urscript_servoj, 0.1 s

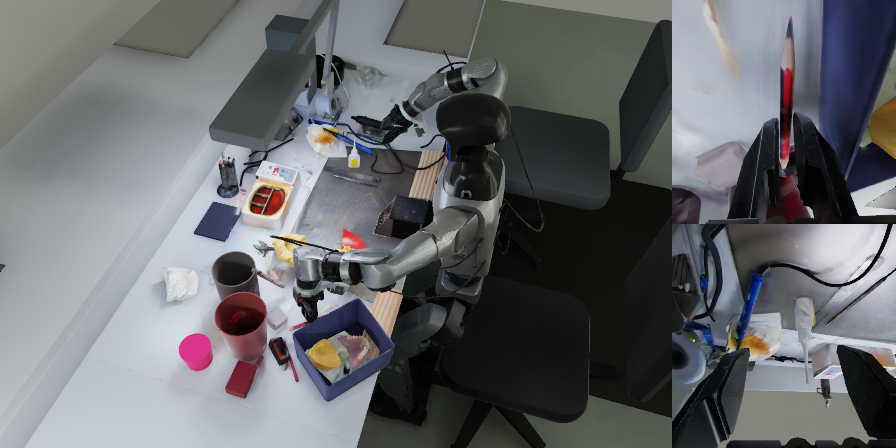R joints -41 -116 65 -13 -85 -18 -17, 258 -306 105, 58 16 -80, -27 96 -1, 60. L joints -92 73 -106 25 7 -38 -70, 271 298 38, -9 25 -96, -64 72 25, 7. Camera 12 896 1125, 20 -62 -76, -95 -31 0
servoj([-0.7181, -2.0172, 1.1418, -0.2281, -1.4781, -0.3062, -0.2961]) # right
rq_move(69) # right
servoj([-1.5998, 1.2776, -1.8540, 0.4284, 0.1287, -0.6719, -1.2192]) # left
rq_move(232) # left

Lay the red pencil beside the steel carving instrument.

rq_move(68) # right
servoj([-1.6280, 1.2928, -1.8435, 0.4262, 0.1031, -0.6904, -1.2448]) # left
rq_move(255) # left
